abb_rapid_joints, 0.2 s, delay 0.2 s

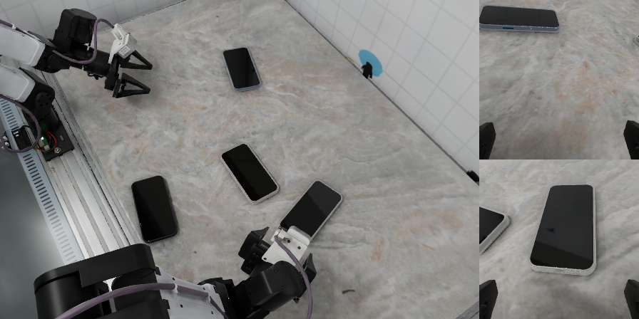R joints -10 80 11 34 -35 -14, 307 -268 48, 77 43 -47, 43 -90 -11, 93. L joints 16 60 6 17 43 17, 263 263 64, 76 -48 -44, -46 -87 16, 93. Camera 69 -465 832, 29 45 -85, 84 -54 0
T_ROB_R: MoveAbsJ [-10.5,79.5,10.9,33.5,-35.5,-13.6], vmax, fine, tool0;
T_ROB_R: g_MoveTo 93.0;
T_ROB_L: MoveAbsJ [16.2,60.2,6.1,16.9,42.8,17.5], vmax, fine, tool0;
T_ROB_L: g_MoveTo 93.0;

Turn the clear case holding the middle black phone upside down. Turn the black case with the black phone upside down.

T_ROB_R: MoveAbsJ [-10.3,82.1,24.8,8.0,-50.9,-32.7], vmax, fine, tool0;
T_ROB_L: MoveAbsJ [10.1,56.5,13.3,-10.8,55.4,38.1], vmax, fine, tool0;
